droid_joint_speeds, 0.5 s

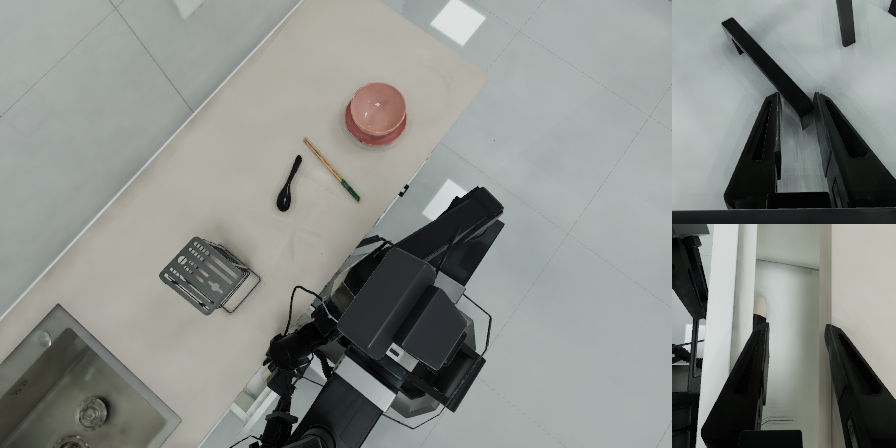R joints 73 153 -100 -15 -6 -30, 171 261 7, 20 73 -65, 96 -2 27, 30. L joints 55 176 -31 -7 -54 -94, 103 316 -128, 35 -82 -46, 18 54 -82, 20. Camera 142 39 995, 12 -16 -98, -80 -60 0

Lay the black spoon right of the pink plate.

[-0.37, -0.68, 0.68, 0.22, 0.30, -0.37, 0.71, 0.00, 0.00, 0.00, 0.00, 0.00, 0.00, 1.00]
